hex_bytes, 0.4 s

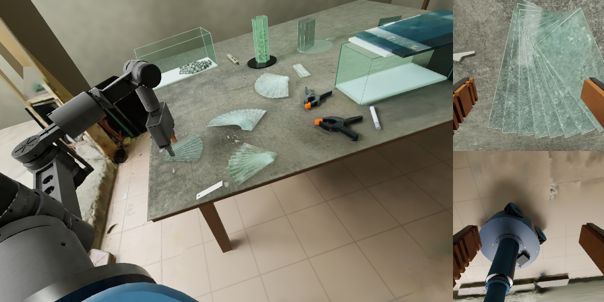R 458 276 -271, 0 100 0, 12 0 -99, 68. L -301 487 589, 0 100 1, -7 -1 100, 68. Base. Head 42 48. Camera 545, -14 68 72, 98 20 0

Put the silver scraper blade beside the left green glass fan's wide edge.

8008008008008008000006906DE8067FC7FBD9A000800800800800800
